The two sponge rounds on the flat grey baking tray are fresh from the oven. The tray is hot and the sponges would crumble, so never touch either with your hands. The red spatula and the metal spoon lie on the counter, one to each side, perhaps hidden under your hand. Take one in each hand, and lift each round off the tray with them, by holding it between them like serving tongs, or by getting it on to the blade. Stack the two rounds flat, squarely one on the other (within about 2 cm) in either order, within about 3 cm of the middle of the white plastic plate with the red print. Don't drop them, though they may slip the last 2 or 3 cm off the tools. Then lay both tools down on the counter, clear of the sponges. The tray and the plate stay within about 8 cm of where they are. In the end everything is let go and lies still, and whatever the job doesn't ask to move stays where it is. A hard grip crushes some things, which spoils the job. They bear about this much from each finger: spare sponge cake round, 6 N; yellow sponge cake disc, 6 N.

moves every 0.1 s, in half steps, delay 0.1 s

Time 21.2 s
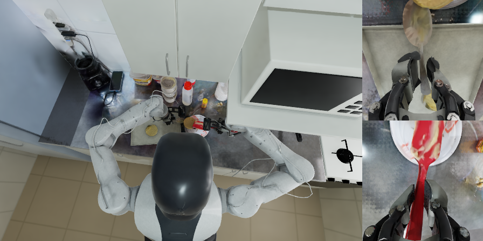C568 R555752339468593519513484598014e626696269 L491767355529596501504500400010e409699309

R534500486500506500490 L535502498500504503491
R537500483500506500490 L537504497500504503491
R532510487 L535508496499504507491
R520518491 L521512499499502513491e542482517
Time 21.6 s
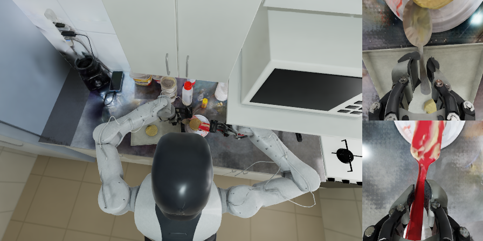C568 R562752336469593521516484597014e629696261 L499768355527596500501500400010e416698312

R508526494 L511514500499500516491e541476515
R504530496 L504514501499500516491
R500524497 L500512503499500513491
R501520496 L500510503499500510491
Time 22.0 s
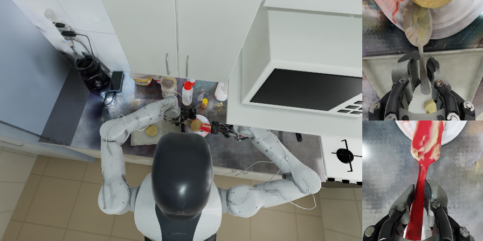C568 R563756336469593521516484597014e630696259 L500771354517599499500499400010e423695314

R510514496 L494504503e513478504
R516512493 L492502503e500474503
R523508489 L483496509
R527506487 L479496510
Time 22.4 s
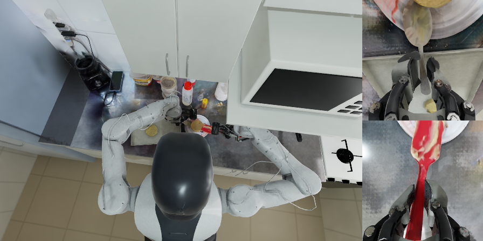C568 R565758335468593521516484597014e630697258 L499771355515599498500498400010e424693315

R521490490 L482488507501498493491
R511476494 L489482503501498484491
R506472500 L492486503501500484491
R506480503 L494494500501500487491
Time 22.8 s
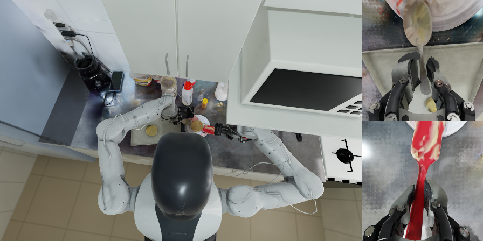C568 R568755333468593520516484597014e630696255 L497768356523597499500499400010e419692313

R504484501 L496498499501500490491
R504490501 L497498500501498493491
R503496503
hold
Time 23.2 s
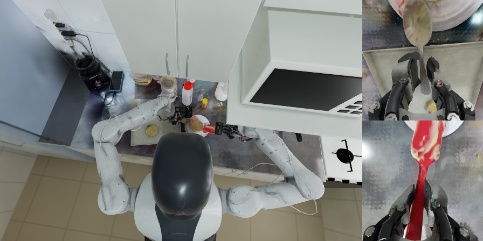C568 R568753333468593520516484597014e631696255 L497767356529596500500500400010e415693312

hold
L496502501
hold
hold
hold
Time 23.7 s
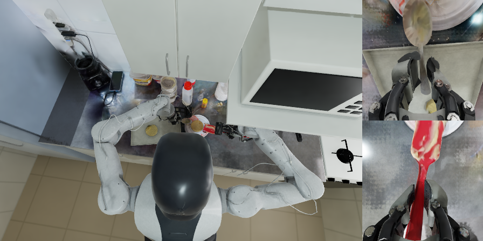C568 R568753333469593520516484597014e630696256 L497767356529596500501500400010e414693312

hold
R493500501 L492500497
R484500501501498501490 L483500494500498500491
R465502504500492503490 L460500489500492500491
R448502507500490503490 L443500483499490501491
R438504509500488503490 L432502480499490501491
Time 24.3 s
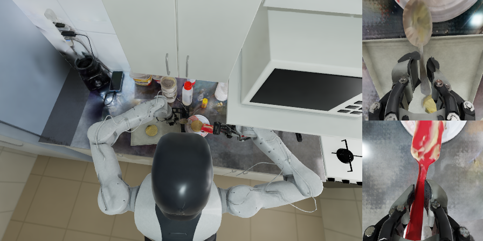C568 R562752335467592520512483598014e629696260 L489767354528596502505500400010e407693309

R436506507500486503490 L431502476500488500491
R436506507499488501490 L432502478500488500491
R436506507499488501490 L433502476499490501491e442510459
R435506509499488501490 L431502476499488501491e445512456
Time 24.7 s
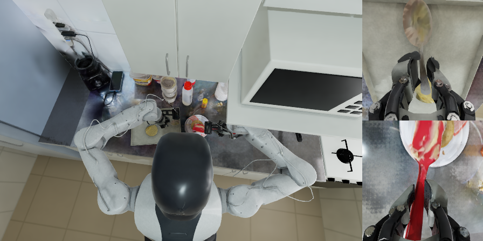C568 R549752337464592517503483599014e626696269 L475767350527596504513500401010e396692302

R435506509500488503490 L432500478499488499491
R462506504499492501490 L458500486500494500491
R460506506499492501490 L460500486500492500491
R446506509499490501490 L446500480500490500491
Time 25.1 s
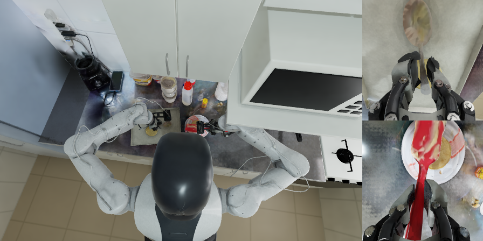C568 R539753339462591515497483598014e621697279 L465767346527596505520500402010e386693293

R431506507500486503490e463520551 L428500479500488500491
R431506510500486503490e461522551 L431500476500488500491
R429506509499486501490 L429502475500488500491
R431504510499488501490 L431502476499488501491
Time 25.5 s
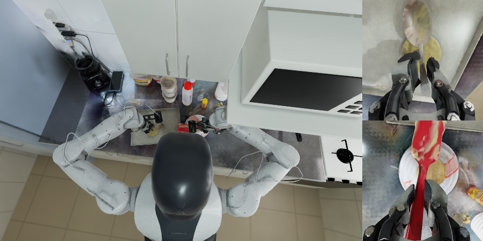C568 R525753341459591511488483598014e614700288 L450767342527596508529500404010e378692283

R431504510500488503490 L431502476499488501491
R432506512500486503490 L431502476500488500491e470502439
R435506509499488501490 L435502478499488499491e473502442
R459506504499494501490 L460502486497492500491
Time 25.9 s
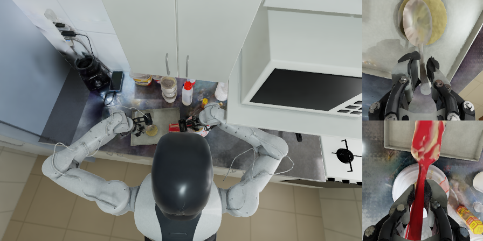C568 R511753344457590508479482596014e605701296 L436767338525596510537500407010e372691272

R467506504499494501490 L469500489500494500491
R466506506499494501490 L467498487500494500491
R463506503499492501490 L465500487500494500491
R472506503500494500490 L473500490500496500491
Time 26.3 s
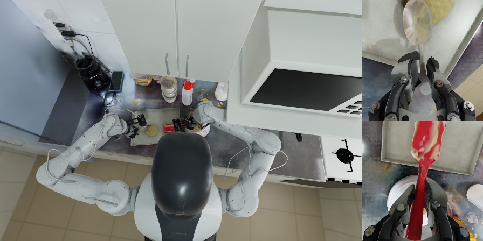C568 R504753345456590505475482595014e600701301 L430767336525596511542500409010e370690266

R477506503 L477500492
R480504500497498500490 L484500493499498499491
R489504500 L490502496
R492504500500498500490 L490502496500498500491
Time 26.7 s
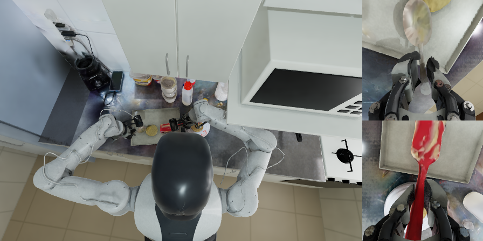C568 R500753345455589504473482595014e596701303 L426767335525596512543500410010e369689263

R490504501 L487502496
R484504501500496500490 L487502493499496501491
R484504501 L487502493
R492504500 L491502494
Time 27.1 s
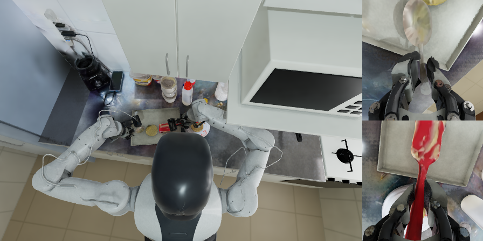C568 R498753346456589504471482594014e594701304 L424767334524596512545500411010e369689261

R497504500 L497502497
R500504500
R499504499
R500504497
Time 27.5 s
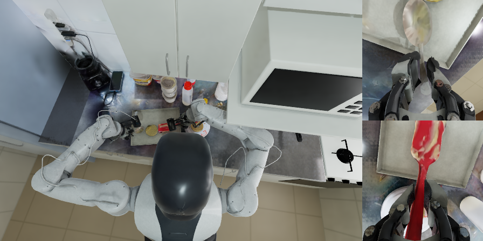C568 R498754346456590504471482594014e593701304 L423768334524596512545500411010e369689261

R500504497
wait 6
R500500503499498501490 L500500497
R500500506499496501490 L500500497500498500491
R499508513500496500490 L499506496499496501491
R496514513501494501490 L500510494496496504491
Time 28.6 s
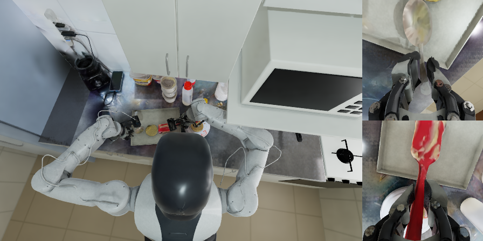C568 R498755347455589502469482593014e593702305 L423768334524596512546500411010e369689262

R496524510 L503518494494496509491
R494532509499496501490 L506524497493498510491
R489528503e489502506 L508522500493500510491
R486522500e489496506 L511516503494498509491
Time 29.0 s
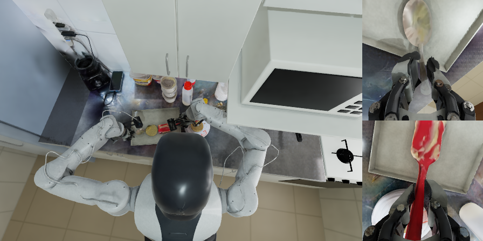C568 R496760348454589500466482592014e591704305 L424772333517598507548498412010e370690265

R486508500 L511508503
R482500501 L513504501
R480496500 L508502500
R482494501 L506500500
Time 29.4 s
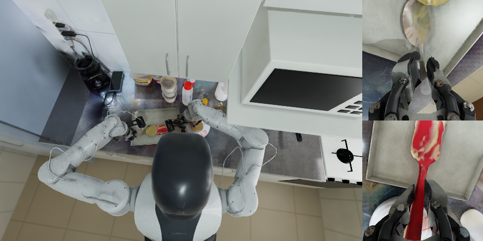C568 R493762347454589500466482592014e589704306 L426773334515599507548498412010e371691268

R484492501
R487490501e490480507
R492482500e494474506 L504494499503502497491
R493474499 L504488499504502493491
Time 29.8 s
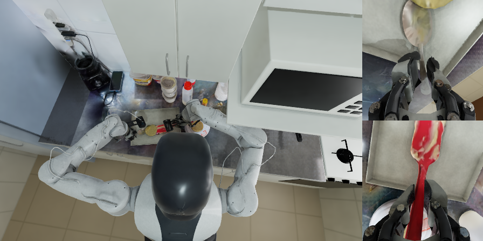C568 R491760348455589500467483593014e587702307 L426773334515599507548499413010e370691267

R494466500 L501480499507500490491
R496460499 L500474500508500489491
R497464503503500500489 L497476500507500493491
R497472503 L497480503506500494491
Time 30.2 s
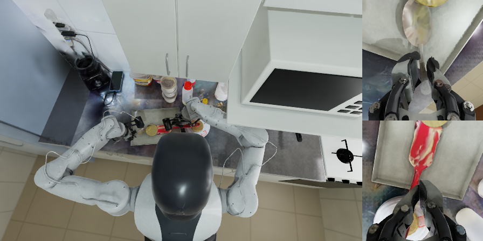C568 R491754347454589500467482593000e587698308 L426769333522597511548499412010e369689264

R499484501 L500486503
R500500500 L500500500500500500491
R500500500 L500500500
hold
